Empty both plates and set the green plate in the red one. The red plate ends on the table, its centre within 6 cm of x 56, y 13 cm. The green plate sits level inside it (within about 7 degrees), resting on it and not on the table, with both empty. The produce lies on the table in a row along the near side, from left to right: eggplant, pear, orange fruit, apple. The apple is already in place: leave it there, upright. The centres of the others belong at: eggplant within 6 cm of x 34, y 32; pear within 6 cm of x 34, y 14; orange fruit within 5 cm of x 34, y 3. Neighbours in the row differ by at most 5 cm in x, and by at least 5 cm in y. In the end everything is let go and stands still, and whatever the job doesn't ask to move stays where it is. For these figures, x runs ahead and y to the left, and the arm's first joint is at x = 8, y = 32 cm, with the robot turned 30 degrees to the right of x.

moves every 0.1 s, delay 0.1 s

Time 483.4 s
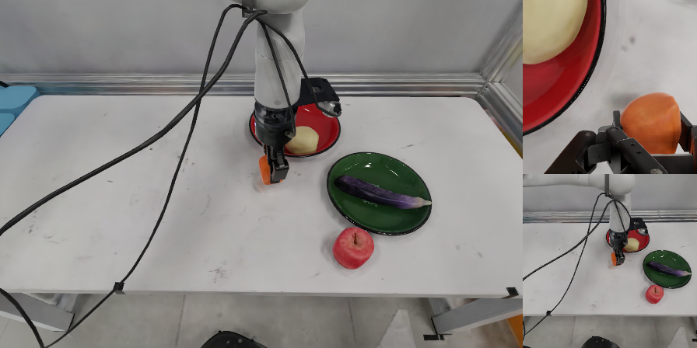C552 R507624346500600500521500402050e430515342

R508494471
R509496466
R508498469
R508499470
R509499467
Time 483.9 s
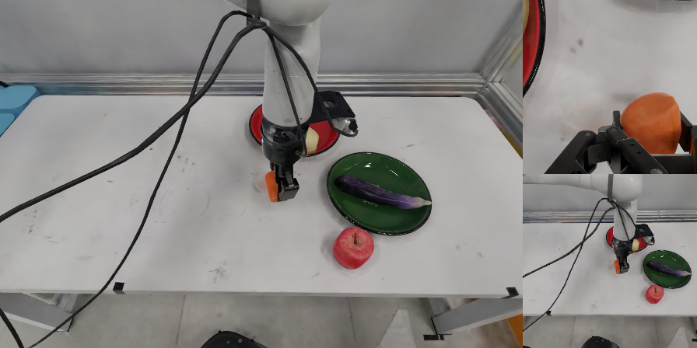C552 R511622331500600500521500402050e435510339

R509499466
R509501467
R509503466
R508503467
R507506471
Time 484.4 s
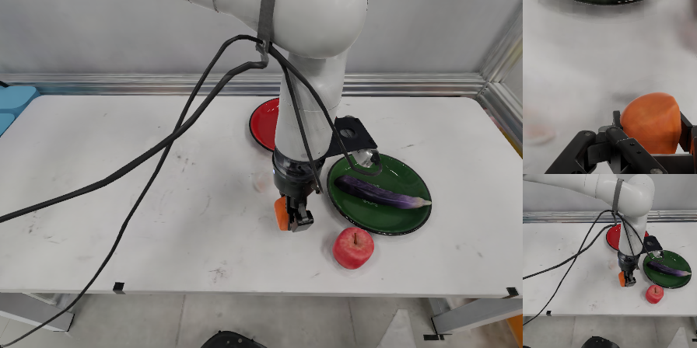C552 R515623314500600500521500402050e442507334

R506509475
R505509479
R504507484
R503505488
R502507492
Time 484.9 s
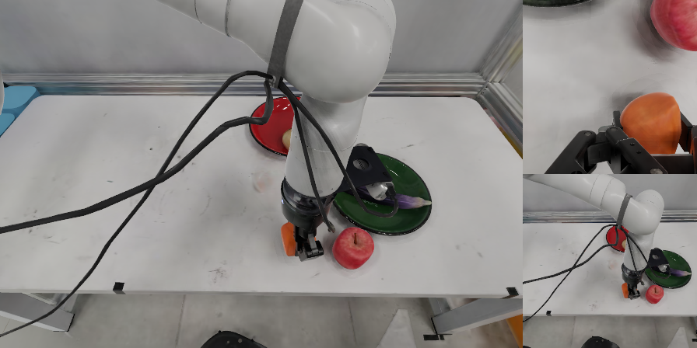C552 R518626304500600500521500402050e448505331

R501508495
R500508497
R500507498
R500506498
R500506497
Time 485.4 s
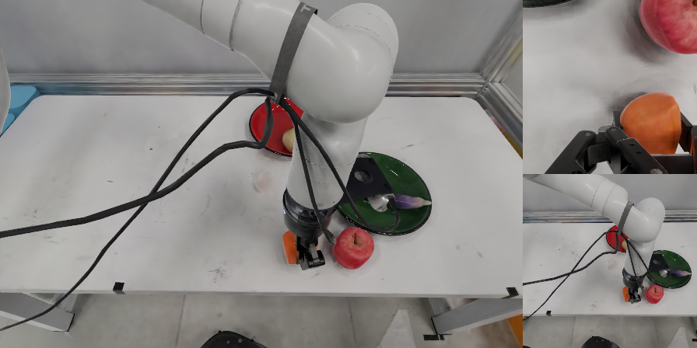C552 R518629303500600500520500402050e450506331

R500507497
R500505499
R499502500500500500522
R500501500500500500522
R500501500500500500519
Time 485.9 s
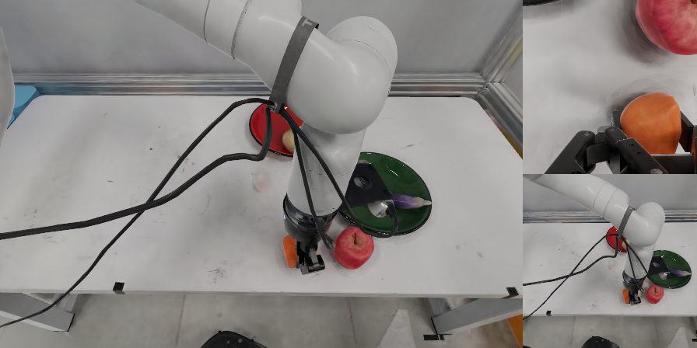C552 R518631302500600500520500402067e451506331

hold
hold
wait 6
R500488501
R500477503
R502464513
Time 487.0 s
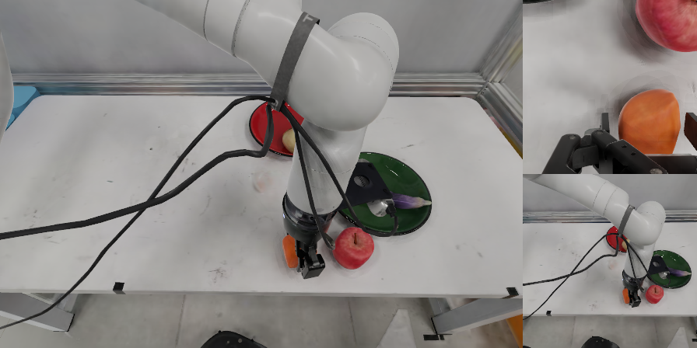C552 R518627302499600500520500402071e449506331

R502457522500501499500
R504466530499503497507
R504478533498505495507
R502485534497506496500
R502490535497506496500
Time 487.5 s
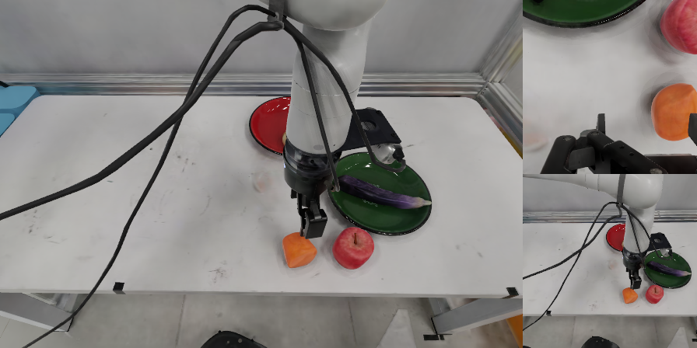C552 R519613316503600498511498401078e440506334

R503494537497505496500
R502496537497505496500
R502496537497505496506
R502497536497506496506
R502497536497506496500
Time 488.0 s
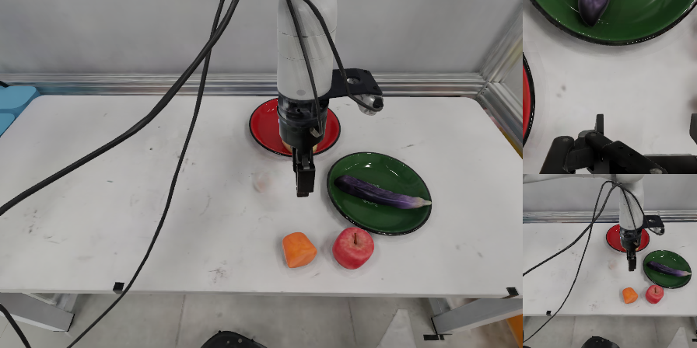C552 R520611334509599493499493400083e433514341

R502497536497505496500
R502497537497505496500
R502497537497506496500
R502497537497506496500
R502497537498505496500
